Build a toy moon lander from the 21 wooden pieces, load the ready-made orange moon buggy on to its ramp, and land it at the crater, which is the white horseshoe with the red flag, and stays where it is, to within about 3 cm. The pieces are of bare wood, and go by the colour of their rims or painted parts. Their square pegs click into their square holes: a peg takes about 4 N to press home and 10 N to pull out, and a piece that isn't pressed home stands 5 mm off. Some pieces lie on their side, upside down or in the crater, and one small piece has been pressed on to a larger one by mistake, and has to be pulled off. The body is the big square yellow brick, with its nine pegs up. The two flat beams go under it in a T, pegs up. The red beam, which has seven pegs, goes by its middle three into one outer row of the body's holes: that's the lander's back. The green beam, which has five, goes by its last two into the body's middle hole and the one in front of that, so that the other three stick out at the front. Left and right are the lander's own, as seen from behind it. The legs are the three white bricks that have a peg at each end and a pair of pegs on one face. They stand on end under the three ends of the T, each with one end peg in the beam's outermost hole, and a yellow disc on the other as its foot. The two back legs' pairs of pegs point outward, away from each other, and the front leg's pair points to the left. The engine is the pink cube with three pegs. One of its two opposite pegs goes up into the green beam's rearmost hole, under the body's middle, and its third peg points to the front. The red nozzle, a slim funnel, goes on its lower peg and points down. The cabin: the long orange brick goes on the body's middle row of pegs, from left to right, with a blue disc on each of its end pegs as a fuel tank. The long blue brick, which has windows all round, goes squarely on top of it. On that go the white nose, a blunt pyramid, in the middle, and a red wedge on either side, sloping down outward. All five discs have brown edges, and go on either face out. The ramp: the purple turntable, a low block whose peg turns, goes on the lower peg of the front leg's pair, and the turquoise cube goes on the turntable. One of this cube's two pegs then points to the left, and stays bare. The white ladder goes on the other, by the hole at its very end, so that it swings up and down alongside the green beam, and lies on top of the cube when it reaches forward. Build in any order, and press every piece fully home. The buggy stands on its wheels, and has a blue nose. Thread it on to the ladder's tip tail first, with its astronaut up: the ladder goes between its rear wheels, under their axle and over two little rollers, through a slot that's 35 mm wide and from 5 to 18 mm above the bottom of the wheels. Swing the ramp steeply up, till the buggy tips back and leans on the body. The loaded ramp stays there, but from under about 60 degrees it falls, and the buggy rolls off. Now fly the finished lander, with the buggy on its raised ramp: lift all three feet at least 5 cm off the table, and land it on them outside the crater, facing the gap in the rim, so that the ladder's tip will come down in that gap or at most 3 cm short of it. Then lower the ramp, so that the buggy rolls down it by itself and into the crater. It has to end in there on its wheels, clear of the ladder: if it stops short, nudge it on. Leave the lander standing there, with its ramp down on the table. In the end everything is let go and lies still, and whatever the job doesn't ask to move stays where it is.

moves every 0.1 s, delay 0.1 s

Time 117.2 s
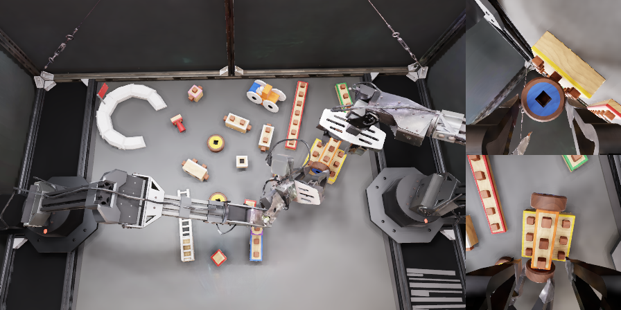C571 R563703321493600506408491538050 L554711313568534565434566534051

R504510503499504499500 L500497498
R504509503500505499500 L500498498
R503509502500504499500 L500499498
R503508501500504499500 L501497497
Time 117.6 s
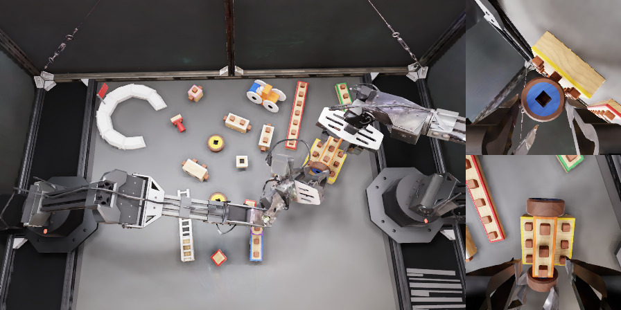C571 R563707323495600506411493545050 L554711313568534565434566534051

R504508502500503499500 L501497498
R504507502500503499500 L500497497
R505504501 L500498497
R504501501 L501497497
